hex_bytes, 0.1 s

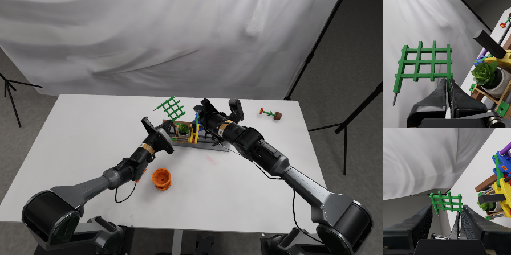R 27 556 445, -55 38 75, 34 92 -22, 42. L -86 643 465, 47 10 88, 53 77 -37, 5. Camera 910, 0 82 57, 100 0 0

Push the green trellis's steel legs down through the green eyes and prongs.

80080080080080080096787D8427E47CE8238C1FFF
